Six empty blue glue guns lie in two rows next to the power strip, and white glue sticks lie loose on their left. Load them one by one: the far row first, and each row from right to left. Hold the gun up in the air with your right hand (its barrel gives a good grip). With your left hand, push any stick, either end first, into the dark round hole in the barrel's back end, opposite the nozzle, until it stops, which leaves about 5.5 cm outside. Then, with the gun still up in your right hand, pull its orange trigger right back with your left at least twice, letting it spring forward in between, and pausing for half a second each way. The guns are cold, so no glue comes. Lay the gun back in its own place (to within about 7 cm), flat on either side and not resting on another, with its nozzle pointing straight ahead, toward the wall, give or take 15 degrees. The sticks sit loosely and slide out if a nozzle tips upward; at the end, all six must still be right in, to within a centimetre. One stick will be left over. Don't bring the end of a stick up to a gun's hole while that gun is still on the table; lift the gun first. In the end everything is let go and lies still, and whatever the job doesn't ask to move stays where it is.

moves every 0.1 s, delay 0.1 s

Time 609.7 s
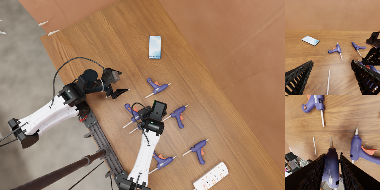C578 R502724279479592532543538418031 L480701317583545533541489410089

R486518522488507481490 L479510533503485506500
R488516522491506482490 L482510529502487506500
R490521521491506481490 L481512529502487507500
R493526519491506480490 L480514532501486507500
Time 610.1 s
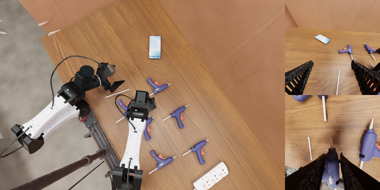C578 R494730284492598519546521414031 L473702326575547547556493417089

R496525518492505481490 L482512529501487506500
R501529512494504484490 L483512528501489506500
R508530509498504487490 L483511528501490506500
R511524507500504490490 L489509520501494505500
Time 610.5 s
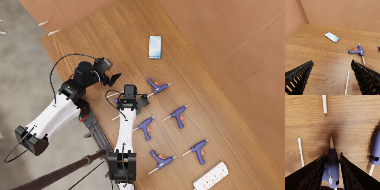C578 R491741288505599512546508411031 L466705337564550559569497428089

R509520504500503492490 L495507510501498503500
R507517499498502493490 L500503504
R505516498498501494490 L500503502
R505516497498501495490 L500503502
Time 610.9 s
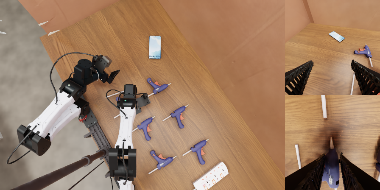C578 R492743289507599512545508411031 L465705338562550560570498429089

R504515497499501495490 L501503502
R504513497498501495490 L501503501
R504511497498501495490 L501503500
R504509498498501495532
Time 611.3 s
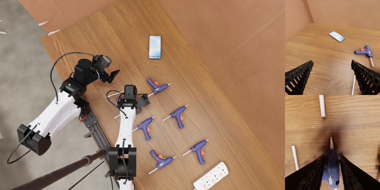C578 R492745288507599512545508411031 L465706339562551560570499429089

R504509498498501495532
R504509498498501495525
R504508498498500496500
R503506499499500497500
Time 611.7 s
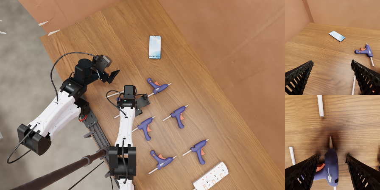C578 R492746288510599511544506411061 L465706339562551560570499429089

R503504499
R506499502
R510494504
R511485505
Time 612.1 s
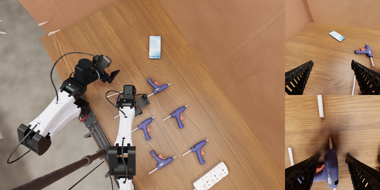C578 R492746288511599511545505411061 L465706339562551560570499429089

R508477507
R508472509
R507471511504500500500
R507473509504499500500
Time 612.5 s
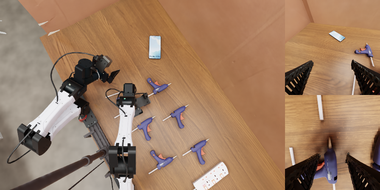C578 R493743288512599508544502410061 L465706339562551560570499429089

R506474509504499500500
R506474509505499501500
R506473510505500501500
R506473508505500501500
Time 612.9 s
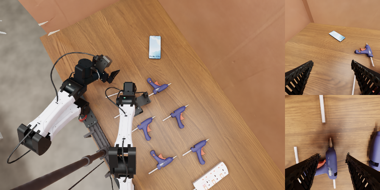C578 R494740288512599507544501410061 L465706339562551560570499429089

R506472509505499501500
R505475508505499501500
R505476509506499501500
R504478508505499501500
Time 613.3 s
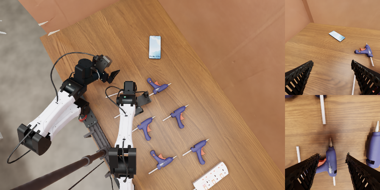C578 R494739288512599507544500410061 L465706339562551560570499428089

R504479508505499501500
R504479508506499501500
R504480508506499501500
R503481506505500501500
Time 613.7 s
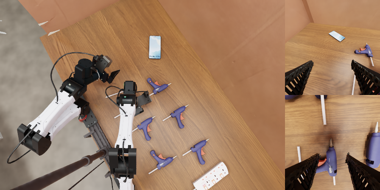C578 R495738289512599507545501411061 L465706339562551560570499428089

R501481506504500501500
R500484505504500501500
R499491503
R499498500
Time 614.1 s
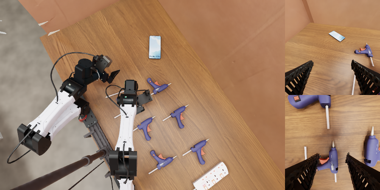C578 R495733291512599512545505411061 L465706339562551560570499428089

R499503498
R499503498
R499503499
R500503499
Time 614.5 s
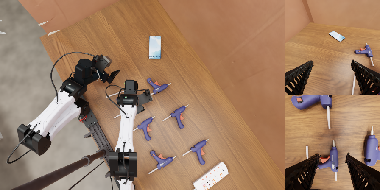C578 R495733291511599512545505411061 L465706339562551560570499428089

R500503499
R500503499
R500503499
R500503499
R500503499
R506500488500500499528
R513497477500500498528
R519493465500501496513
R523486464502501495500
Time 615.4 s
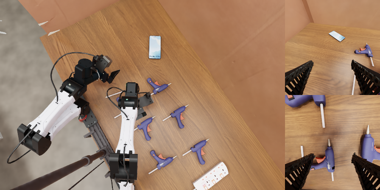C578 R498733284512599510544504410089 L465706339562551560570499428089

R524484464503500493500
R525486462502500492500
R526489461501500492500
R526490461501500492500
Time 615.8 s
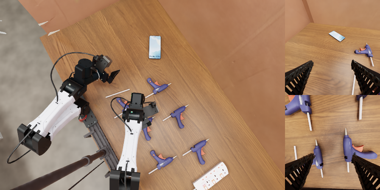C578 R506728271517598513542505409089 L465706339562551560570499428089

R520494472501499493500
R519494471500499493500
R520494468500499493500
R524493461500500492500
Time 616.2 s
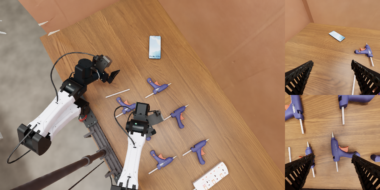C578 R511726263520597514542504409089 L465706339562551560570499428089

R520493472501500493500
R519494472500499493500
R520496468499499493500
R523495461499500493500
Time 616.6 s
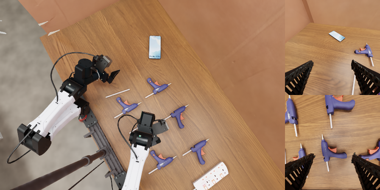C578 R517723253525596516541504409089 L465706339562551560570499428089

R518495472500499493500
R518495472500499493500
R519497467499499494500
R523495460498500493500
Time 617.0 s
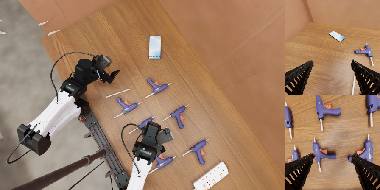C578 R523720243530594517540504408089 L465706339562551560570499428089

R517496471499499494500
R516497472498498494500
R518499467498498494500
R521497461498499494500
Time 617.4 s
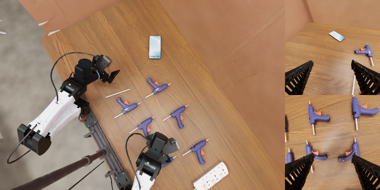C578 R529716233535592518538503408089 L465706339562551560570499428089

R514498472499498495500
R513499474498497496500
R514500470498497496500
R518498464499497496500
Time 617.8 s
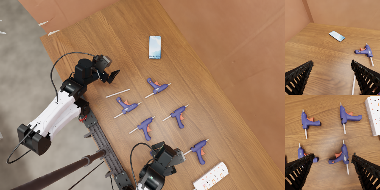C578 R536713223541590517536502407089 L465706339562551560570499428089

R511500475499496497500
R511501477499495498500
R512502474499495498500
R516499467500497497500
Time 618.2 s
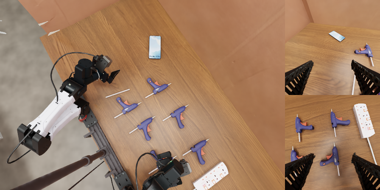C578 R543710211546587517534501406089 L465706339562551560570499428089

R510500478500495497500
R509501480500494498500
R509503480500494499500
R511502478500495498500
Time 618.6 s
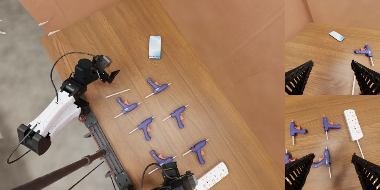C578 R548708202550585517533500406089 L465706339562551560570499428089

R509502483500495498500
R505503490500494499500
R503504493500495500500
R504503494501495500500
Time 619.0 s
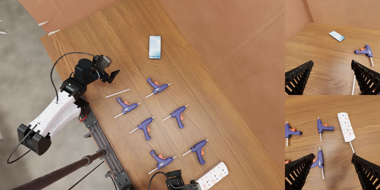C578 R551707196552584517534498406089 L465706339562551560570499428089

R504502495501496500500
R505502496501497500500
R505501498501497500500
R506501497501497499500
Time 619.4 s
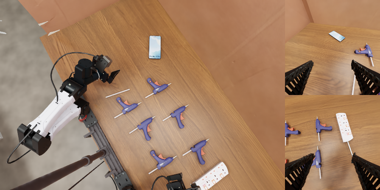C578 R552707193552584518535498406089 L465706339562551560570499428089

R507500497502497499500
R506500499502497500500
R504501502
R504500504
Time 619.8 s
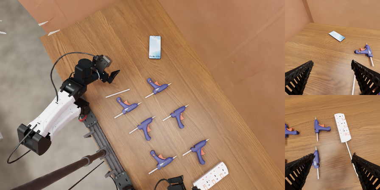C578 R552707191552583519536499407089 L465706339562551560570499428089

R504499504
R504499504
R504498503
R503498502
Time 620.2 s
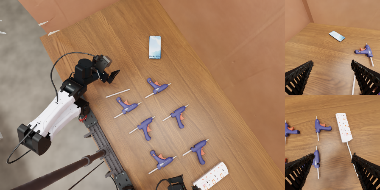C578 R553707192551584520537500407089 L465706339562551560570499428089

R502498501
hold
hold
hold
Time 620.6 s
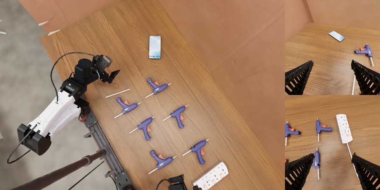C578 R553707192551583521538500407089 L465706339562551560570499428089

hold
hold
hold
hold
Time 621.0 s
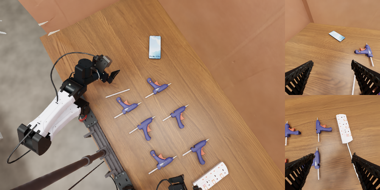C578 R553707192551583521538500407089 L465706339562551560570499428089

hold
hold
hold
hold
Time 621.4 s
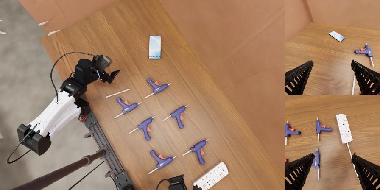C578 R553707192551583521538500407089 L465706339562551560570499428089

hold
hold
hold
hold
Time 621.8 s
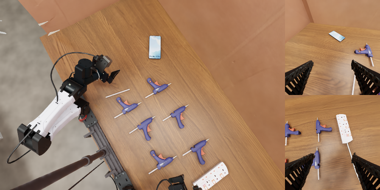C578 R553707192551583521538500407089 L465706339562551560570499428089

done
